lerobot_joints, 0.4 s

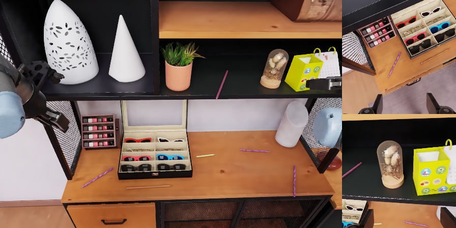R joints -103 -66 -130 -19 108 -10, 445 -452 580, 83 13 -54, 13 -99 -4, 88. L joints -58 -61 -125 -70 73 54, 404 300 470, 36 -12 -92, -41 -91 -4, 62. Camera -111 2 947, 76 -4 -65, -4 -100 2
{"right_j1.pos": -103.2, "right_j2.pos": -65.6, "right_j3.pos": -129.9, "right_j4.pos": -19.2, "right_j5.pos": 108.5, "right_j6.pos": -9.6, "right_grip.pos": 100, "left_j1.pos": -58.1, "left_j2.pos": -60.5, "left_j3.pos": -125.0, "left_j4.pos": -69.8, "left_j5.pos": 72.9, "left_j6.pos": 54.0, "left_grip.pos": 70}

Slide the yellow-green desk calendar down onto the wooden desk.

{"right_j1.pos": -115.7, "right_j2.pos": -96.1, "right_j3.pos": -128.7, "right_j4.pos": 31.3, "right_j5.pos": 126.6, "right_j6.pos": -8.3, "right_grip.pos": 100, "left_j1.pos": -68.8, "left_j2.pos": -80.3, "left_j3.pos": -134.3, "left_j4.pos": -48.2, "left_j5.pos": 73.5, "left_j6.pos": 72.5, "left_grip.pos": 70}
